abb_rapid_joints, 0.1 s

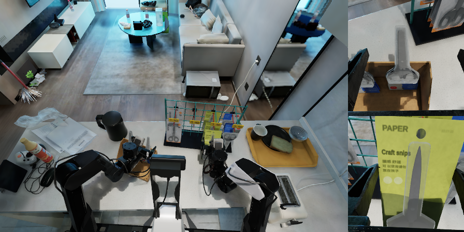R joints 32 101 -25 -82 -35 -3, 413 -202 280, 97 -4 -23, -4 -100 1, 83. L joints -34 98 -31 -56 18 3, 394 143 234, 84 -28 -46, -31 -95 0, 100. Camera -43 -19 1051, 62 2 -79, 6 -100 1
T_ROB_R: MoveAbsJ [32.3,100.7,-25.2,-81.8,-34.8,-2.9], vmax, fine, tool0;
T_ROB_R: g_MoveTo 82.5;
T_ROB_L: MoveAbsJ [-33.8,97.6,-30.5,-55.7,17.7,2.7], vmax, fine, tool0;
T_ROB_L: g_MoveTo 99.8;

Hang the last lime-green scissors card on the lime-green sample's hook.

T_ROB_R: MoveAbsJ [31.4,100.9,-26.0,-81.6,-34.1,-2.5], vmax, fine, tool0;
T_ROB_R: g_MoveTo 41.5;
T_ROB_L: MoveAbsJ [-32.4,98.3,-30.8,-55.7,16.6,3.3], vmax, fine, tool0;
T_ROB_L: g_MoveTo 101.0;
